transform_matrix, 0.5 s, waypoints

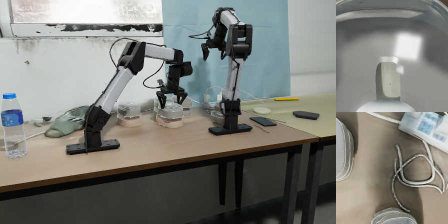R 272 -361 318, 49 -3 -87, -3 -100 2, 98. L 201 -93 99, 15 5 -99, 19 -98 -2, 94. Camera -1132 434 429, 90 -35 -25, -36 -93 0
right matrix: 0.870 -0.028 0.492 0.272 -0.016 -0.999 -0.030 -0.361 0.493 0.018 -0.870 0.318; gripper: 0.098
left matrix: 0.970 0.192 0.150 0.201 0.187 -0.981 0.046 -0.093 0.156 -0.017 -0.988 0.099; gripper: 0.094

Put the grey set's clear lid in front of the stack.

right matrix: 0.870 -0.028 0.493 0.272 -0.016 -0.999 -0.030 -0.361 0.493 0.018 -0.870 0.318
left matrix: 0.969 0.155 0.194 0.163 0.170 -0.983 -0.065 -0.080 0.181 0.096 -0.979 0.155; gripper: 0.089
